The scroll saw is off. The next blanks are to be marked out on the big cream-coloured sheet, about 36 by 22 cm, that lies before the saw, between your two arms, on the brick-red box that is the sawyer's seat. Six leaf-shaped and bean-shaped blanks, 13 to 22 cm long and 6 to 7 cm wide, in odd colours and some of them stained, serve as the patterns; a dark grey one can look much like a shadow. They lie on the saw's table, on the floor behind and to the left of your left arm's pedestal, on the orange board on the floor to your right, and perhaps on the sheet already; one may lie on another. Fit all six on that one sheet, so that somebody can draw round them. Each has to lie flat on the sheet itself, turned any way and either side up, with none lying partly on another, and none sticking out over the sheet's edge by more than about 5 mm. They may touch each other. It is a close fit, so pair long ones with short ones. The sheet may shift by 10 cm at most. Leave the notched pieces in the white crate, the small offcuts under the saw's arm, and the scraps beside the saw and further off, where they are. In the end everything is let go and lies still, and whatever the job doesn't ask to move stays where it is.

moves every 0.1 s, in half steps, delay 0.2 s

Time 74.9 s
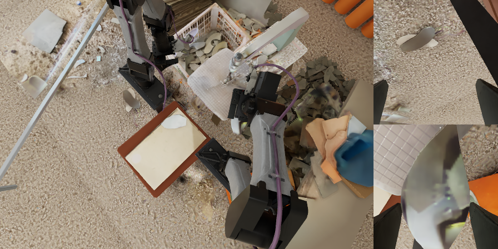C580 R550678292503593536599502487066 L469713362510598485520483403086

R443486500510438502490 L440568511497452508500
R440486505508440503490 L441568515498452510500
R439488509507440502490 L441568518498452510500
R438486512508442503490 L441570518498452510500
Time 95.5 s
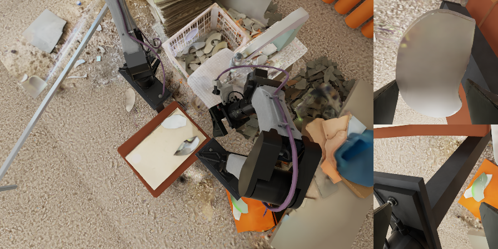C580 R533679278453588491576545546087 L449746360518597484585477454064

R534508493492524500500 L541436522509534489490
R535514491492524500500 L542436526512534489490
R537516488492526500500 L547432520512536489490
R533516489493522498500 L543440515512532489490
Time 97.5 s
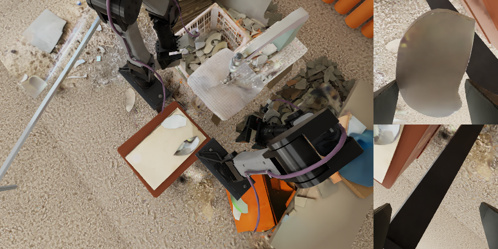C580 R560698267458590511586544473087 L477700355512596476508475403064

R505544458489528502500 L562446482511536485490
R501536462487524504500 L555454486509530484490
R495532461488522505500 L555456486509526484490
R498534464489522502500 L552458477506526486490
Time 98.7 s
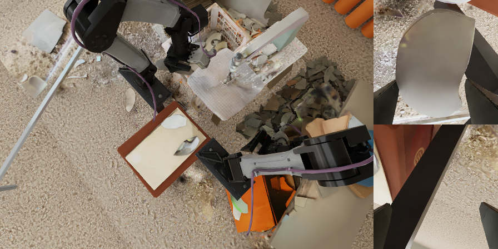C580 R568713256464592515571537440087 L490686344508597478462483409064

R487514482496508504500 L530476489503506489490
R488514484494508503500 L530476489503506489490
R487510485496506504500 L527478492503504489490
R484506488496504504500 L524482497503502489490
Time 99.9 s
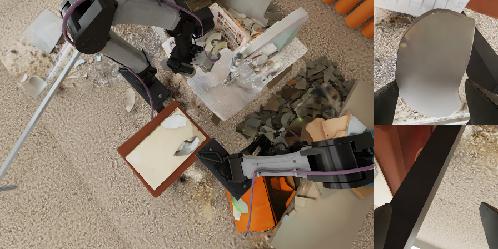C580 R567716253464592515566537435087 L494683342511597480455487412064

hold
hold
hold
hold
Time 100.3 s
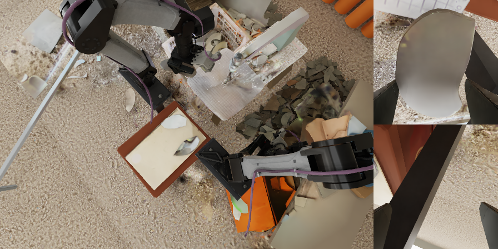C580 R566716252464592515566537434087 L495682341512597479455486412064

hold
R502514490497508500500 L504498486501508499490
R508526479496516498500 L506496471504518499490
R513544467492528497500 L513492451506530497490
R518552457489536497500 L516492440507536499490
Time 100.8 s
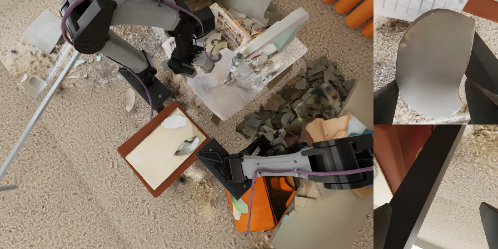C580 R567717251464592516564536433087 L496682340512597479452487413064

R518560451487540498500 L523492436508540500490
R523560450487540498500 L529492436511538501490
R532562449486540494500 L533492438513538499490
R534562448486540494500 L535498437513536502490
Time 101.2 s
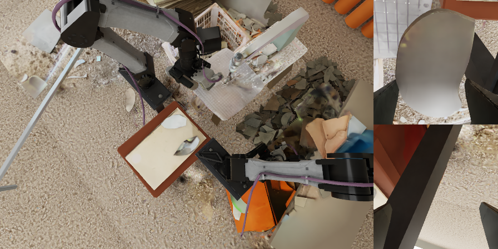C580 R567726245468593518549533419087 L499680328509597478431490428064

R526542463490528495500 L526502463511522501490
R523542463489528497500 L526504460513522499490
R526550460489530494500 L528506451514528501490
R526544466489526494500 L526508460511522501490
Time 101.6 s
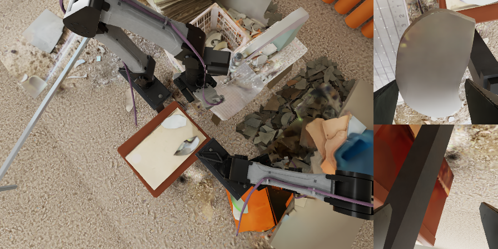C580 R570736237473595519532527409087 L504678317505598480417492445064

R520544463490528495500 L519512456513524499490
R524550457489532494500 L514514447514528498490
R523544463490526495500 L512514454511524498490
R520542463490526495500 L502518455511524498490
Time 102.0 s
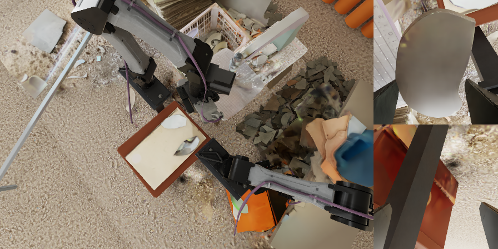C580 R572744232479596518518522404087 L507678307501598483409494460064

R522546459489528494500 L493524447513526499490
R522544462490528495500 L491524449513526499490
R518544460490528495500 L483530451511524501490
R521546460490528495500 L479534449511526498490
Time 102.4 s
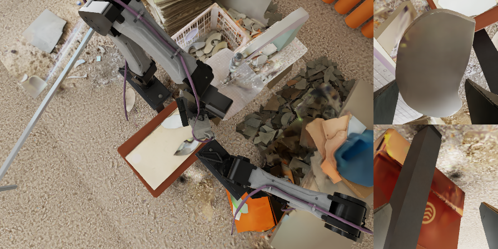C580 R574751227483597517503518402087 L506680297499599486403495477064

R519546459490528495500 L474538448511526498490
R518546460490528495500 L469542450511526498490
R519546459489528494500 L467544451511524498490
R518548457489530494500 L464546451510526499490
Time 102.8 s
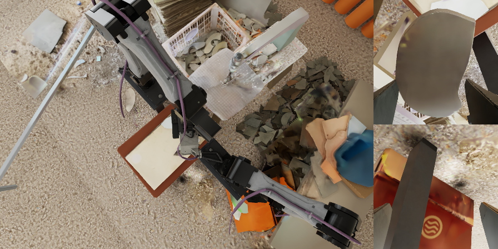C580 R575759221488598516488514402087 L501684286496599489400496494064

R518548457490530495500 L462548451510524499490
R515546457490530495500 L462548451511526498490
R518546457489530494500 L459550451510526496490
R514532468490520495500 L475538472509516495490
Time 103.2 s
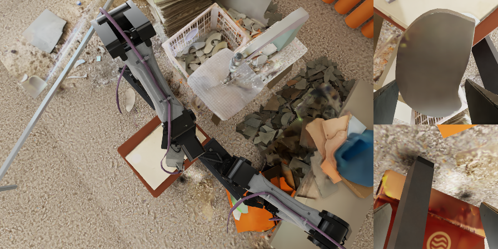C580 R576767215492599513472511404087 L493690276494600492401495511064

R514532468492522497500 L474538475507516496490
R516538464490524495500 L469542466507518496490
R517546456489528494500 L460552455509524498490
R512532465492520497500 L473542473510518496490
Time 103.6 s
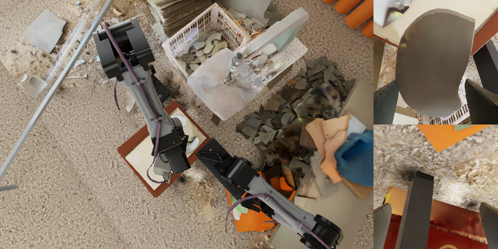C580 R577773211495599510461508408087 L486695269493600494403495524064

R512532468492520497500 L472542474507518496490
R515536463490524495500 L468544467506520495490
R514544455489528494500 L457552458506524495490
R512532465492522497500 L471544477509518495490
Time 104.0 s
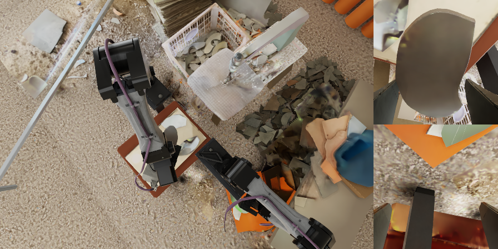C580 R578779206498600507450505413087 L479701261492600497407494537064

R512532465492522497500 L473544476507518493490
R515536463490524495500 L469548469505520493490
R514544455489528494500 L458556460505526493490
R509532465492522497500 L471546480506518495490
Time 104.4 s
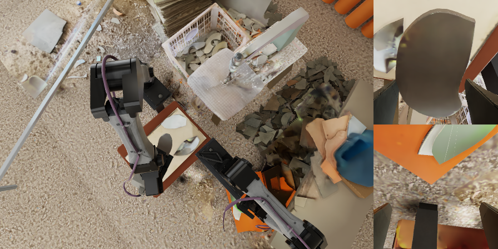C580 R579785202501600504440504420087 L472706254492600499412494548064

R510532467492522497500 L474546480506520495490
R515534460490524495500 L470550473505522493490
R512540457489526494500 L461556465505526493490
R509530465490522495500 L471550480506522495490
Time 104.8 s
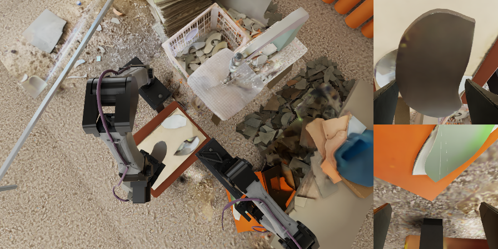C580 R579791197503600501431502428087 L465711248493600500418494557064

R509526468492520497500 L481546485505520493490
R512522468492518497500 L485542486505518493490
R513522467490516495500 L486542488505516493490
R510518472492514497500 L488538492505516493490
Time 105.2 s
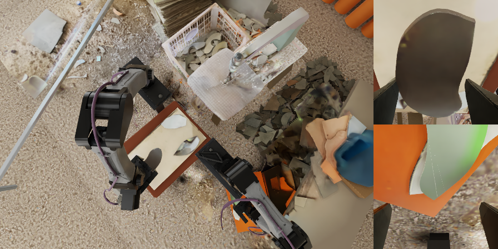C580 R579796194504600497423502436087 L458716242493600501425494566064

R508516476493512498500 L494536500505514493490
R508512476493510498500 L499532501505512493490
R508510476493508498500 L500532503506510492490
R510510478495508497500 L501532501506510492490
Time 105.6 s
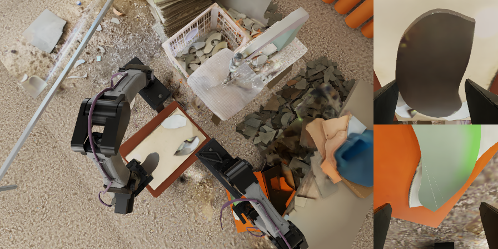C580 R580799191505600495419501441087 L454719239493600501430494571064

R510512478495508497500 L501532504506508492490
R510512478495508497500 L502532509506508492490
R510508481495506497500 L506530513507508493490
R509504484496504498500 L511526515507506493490
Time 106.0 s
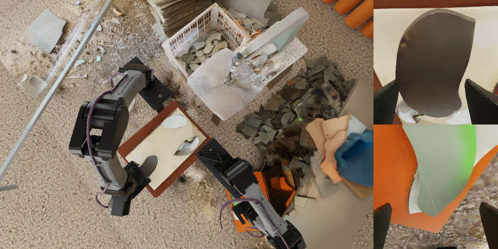C580 R580801190506600493417501444087 L451721236493600500432495573064

R509502484 L513524515507504493490
R509502484 L515524516506504492490
R509502486 L515524516506504492490
R509502486 L515524519507504493490
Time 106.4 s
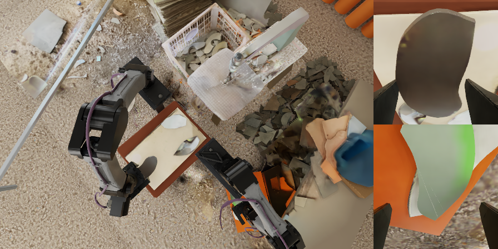C580 R580801190506600493416501445087 L451721235493600500433495574064

R506500489 L512520519507502493490
R503500495 L508512512504502496490
L505506506
L503502506
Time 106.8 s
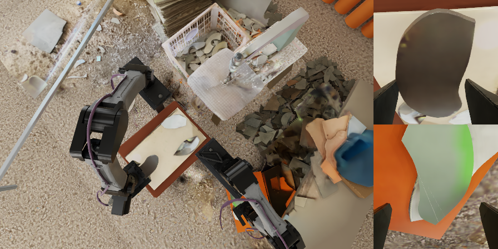C580 R581801188506599492416501446087 L452724237495600503434495575064

L503502506
L501502507
L500502506
L500502506
L500502506
L500502506
L500502506
L501502504
hold
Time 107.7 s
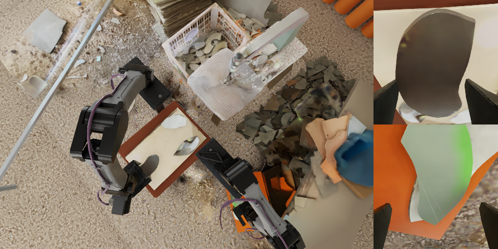C580 R581801188506599491416501446087 L452724237496600503434495575064

hold
R499500499 L517512495
L535524491497502500490
L555538486497506500490
L570542480496506501490
